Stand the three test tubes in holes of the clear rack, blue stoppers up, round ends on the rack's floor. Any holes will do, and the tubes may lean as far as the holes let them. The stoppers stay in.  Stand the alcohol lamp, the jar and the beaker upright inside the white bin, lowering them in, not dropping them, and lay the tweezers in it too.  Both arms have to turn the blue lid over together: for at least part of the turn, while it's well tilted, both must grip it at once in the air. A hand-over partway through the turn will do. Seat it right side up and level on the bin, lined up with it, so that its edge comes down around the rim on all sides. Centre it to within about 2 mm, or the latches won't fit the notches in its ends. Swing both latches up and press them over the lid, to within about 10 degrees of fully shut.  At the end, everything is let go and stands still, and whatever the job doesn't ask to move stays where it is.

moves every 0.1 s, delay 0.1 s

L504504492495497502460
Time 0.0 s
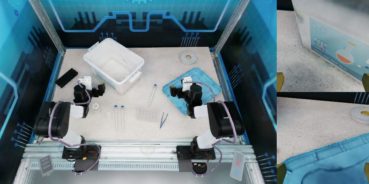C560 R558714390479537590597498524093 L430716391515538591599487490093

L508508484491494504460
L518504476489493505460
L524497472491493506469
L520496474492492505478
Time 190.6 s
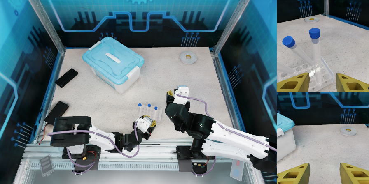C560 R538668350499524597600500501034 L513703325564520574576497435030

L472500486500496506500
L475509494500495507500
L475503491500496505500
L474495486500497503500
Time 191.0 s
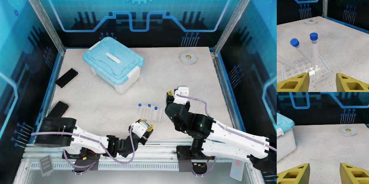C560 R538668350500524597600500501034 L509701321563521575577498436030

L477495488500497502500
L481500496500496503500
L485509504501495505500
L487510504501496505500
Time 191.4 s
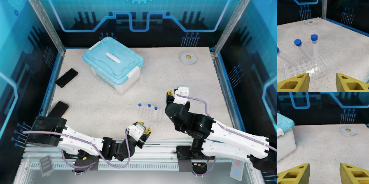C560 R538668350500524597600500501034 L506697317563521574577496436030

L489508503501497503500
L490507503501497503500
L491506502501498503500
L494504501
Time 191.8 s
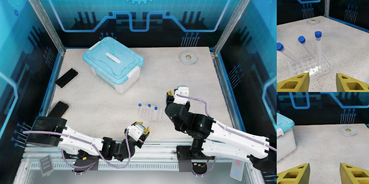C560 R538668350500524597600500501034 L504699317561522576578499437030

L496501500
hold
hold
hold
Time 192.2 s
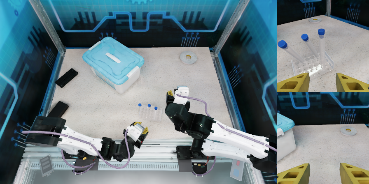C560 R538668350500524597600500501034 L503699318561522576578500438030

hold
hold
hold
hold
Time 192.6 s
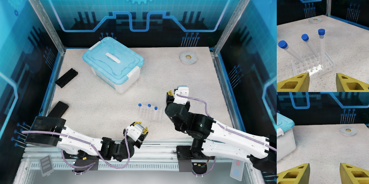C560 R538668350500524597600500501034 L503699318561522576578500438030

hold
hold
hold
hold
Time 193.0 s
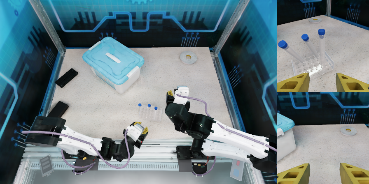C560 R538668350500524597600500501034 L503699318561522576578500438030

hold
hold
hold
hold
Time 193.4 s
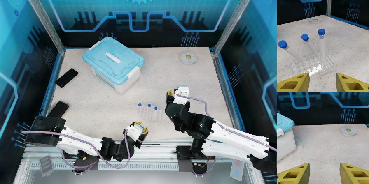C560 R538668350500524597600500501034 L503699318561522576578500438030

done
